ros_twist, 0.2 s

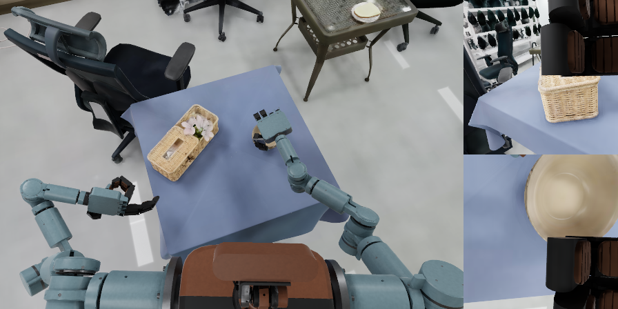R 597 -89 96, -8 -22 -97, -99 10 6, 120, tips -77 -50 121, -113 -184 108, -89 -199 103, -14 -82 62, 6 -92 53. L 354 419 140, 92 1 -39, 1 -100 0, 147, tips -81 47 121, -118 210 87, -92 222 82, -12 83 61, 8 92 53. Camera -20 55 1185, 44 0 -90, 1 -100 1

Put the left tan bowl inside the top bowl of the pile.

right_twist: {linear: {x: -0.066, y: -0.067, z: 0.144}, angular: {x: 0.02, y: 0.00, z: 0.00}}
right_gripper: {position: 0.123}
right_thumb: {thumb_x: 0.000, thumb_y: 0.000, thumb_z: 0.000}
right_index: {index_x: 0.000, index_y: 0.000, index_z: 0.000}
right_middle: {middle_x: 0.000, middle_y: 0.000, middle_z: 0.000}
right_ring: {ring_x: 0.000, ring_y: 0.000, ring_z: 0.000}
right_little: {little_x: 0.000, little_y: 0.000, little_z: 0.000}
left_twist: {linear: {x: 0.000, y: 0.000, z: 0.000}, angular: {x: 0.00, y: 0.00, z: 0.00}}
left_gripper: {position: 0.147}
left_thumb: {thumb_x: 0.000, thumb_y: 0.000, thumb_z: 0.000}
left_index: {index_x: 0.000, index_y: 0.000, index_z: 0.000}
left_middle: {middle_x: 0.000, middle_y: 0.000, middle_z: 0.000}
left_ring: {ring_x: 0.000, ring_y: 0.000, ring_z: 0.000}
left_little: {little_x: 0.000, little_y: 0.000, little_z: 0.000}
